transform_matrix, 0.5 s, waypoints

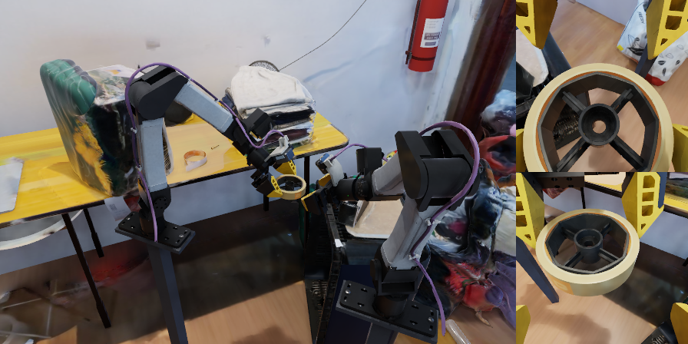R 232 -68 92, 19 88 -44, 98 -21 0, 93. L 237 16 88, -8 -81 -58, -100 8 2, 89. Camera -568 -247 721, 75 33 -57, 40 -92 0
right matrix: 0.091 0.978 0.190 0.232 0.432 -0.210 0.877 -0.068 0.897 0.002 -0.442 0.092; gripper: 0.093
left matrix: -0.029 -0.997 -0.077 0.237 -0.583 0.079 -0.809 0.016 0.812 0.021 -0.583 0.088; gripper: 0.089

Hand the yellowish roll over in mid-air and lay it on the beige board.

right matrix: 0.070 0.993 0.095 0.232 0.454 -0.117 0.883 -0.029 0.888 -0.018 -0.459 0.088
left matrix: -0.029 -0.997 -0.078 0.237 -0.582 0.080 -0.809 0.016 0.813 0.022 -0.582 0.088; gripper: 0.048
